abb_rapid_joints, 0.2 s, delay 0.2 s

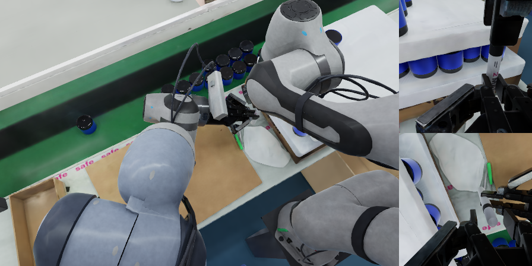R joints -6 -36 2 -156 1 121 16, 343 -330 253, 1 -1 -100, 34 94 -1, 40. L joints -65 32 22 -110 -102 113 -45, 345 -322 179, -35 -87 -34, -93 37 0, 13. Camera 74 23 970, 35 -19 -92, -48 -88 0
T_ROB_R: MoveAbsJ [-5.8,-35.8,1.8,-156.3,0.6,121.5,15.5], vmax, fine, tool0;
T_ROB_R: g_MoveTo 39.9;
T_ROB_L: MoveAbsJ [-65.0,32.5,21.7,-109.6,-101.5,112.8,-44.9], vmax, fine, tool0;
T_ROB_L: g_MoveTo 13.3;

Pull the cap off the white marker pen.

T_ROB_R: MoveAbsJ [-5.8,-35.7,1.8,-156.1,0.6,121.5,15.5], vmax, fine, tool0;
T_ROB_R: g_MoveTo 36.0;
T_ROB_L: g_MoveTo 0.3;
